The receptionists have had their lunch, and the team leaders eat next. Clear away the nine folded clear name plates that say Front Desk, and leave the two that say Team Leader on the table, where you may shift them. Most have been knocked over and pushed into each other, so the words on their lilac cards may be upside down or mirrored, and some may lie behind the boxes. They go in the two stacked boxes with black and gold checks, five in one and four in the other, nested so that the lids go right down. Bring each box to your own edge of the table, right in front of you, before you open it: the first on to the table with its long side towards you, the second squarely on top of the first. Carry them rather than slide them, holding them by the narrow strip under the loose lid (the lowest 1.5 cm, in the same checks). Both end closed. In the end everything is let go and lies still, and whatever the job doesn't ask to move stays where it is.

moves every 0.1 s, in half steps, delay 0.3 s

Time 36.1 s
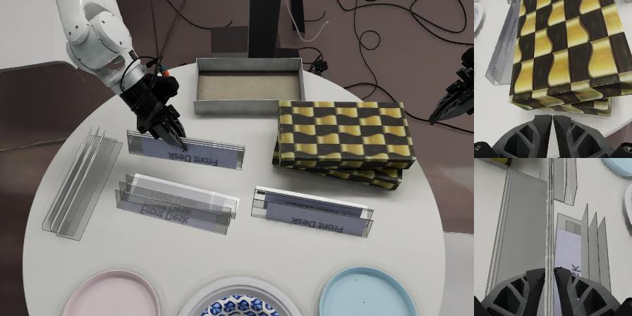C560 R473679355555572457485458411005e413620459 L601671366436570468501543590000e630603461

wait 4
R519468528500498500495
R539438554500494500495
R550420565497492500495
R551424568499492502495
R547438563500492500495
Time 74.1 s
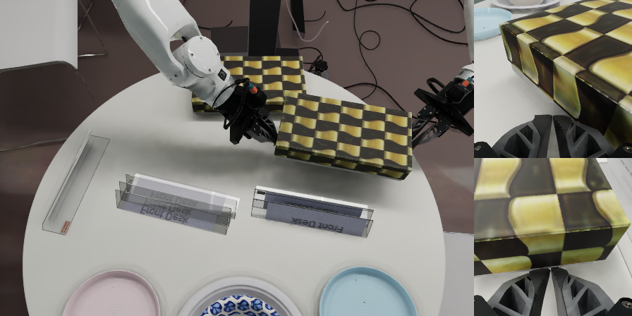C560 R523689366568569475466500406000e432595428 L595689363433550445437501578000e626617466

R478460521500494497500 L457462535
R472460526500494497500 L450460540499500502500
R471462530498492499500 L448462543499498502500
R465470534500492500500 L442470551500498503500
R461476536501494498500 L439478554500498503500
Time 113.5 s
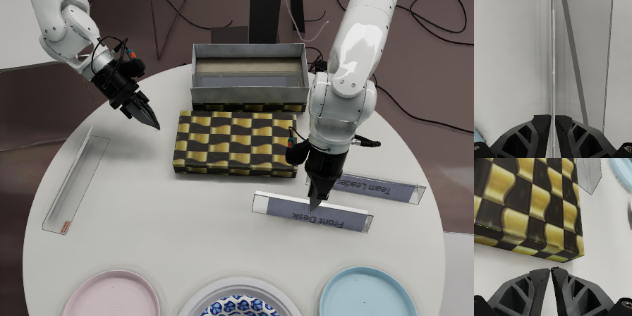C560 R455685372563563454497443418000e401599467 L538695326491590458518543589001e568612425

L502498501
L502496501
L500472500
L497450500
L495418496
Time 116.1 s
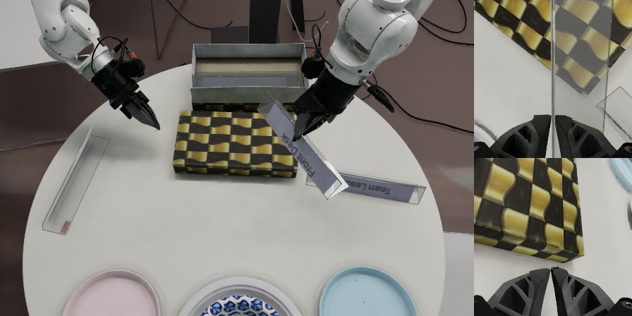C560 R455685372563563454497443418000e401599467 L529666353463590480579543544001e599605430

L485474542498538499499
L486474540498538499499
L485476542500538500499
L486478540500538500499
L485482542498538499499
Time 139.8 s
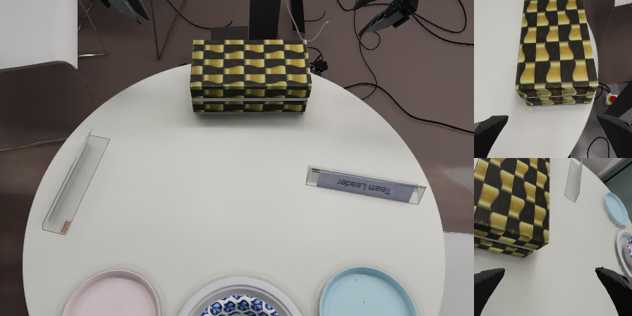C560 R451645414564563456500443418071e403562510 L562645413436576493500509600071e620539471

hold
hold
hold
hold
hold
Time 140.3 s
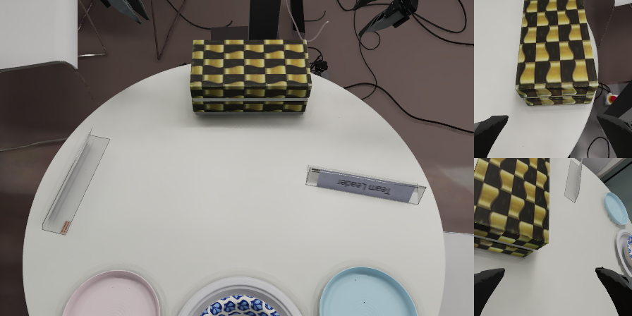C560 R451645414564563456500443418071e403562510 L562645413436576493500509600071e620539471

hold
hold
hold
hold
hold
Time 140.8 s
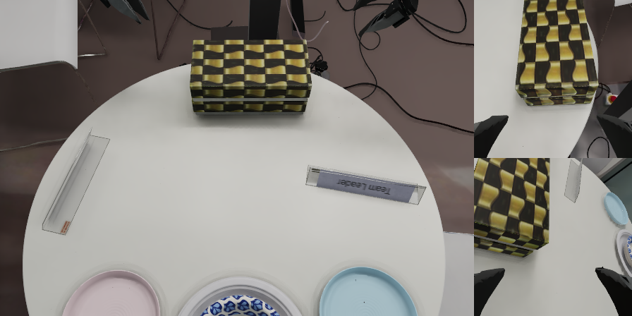C560 R451645414564563456500443418071e403562510 L562645413436576493500509600071e620539471

done
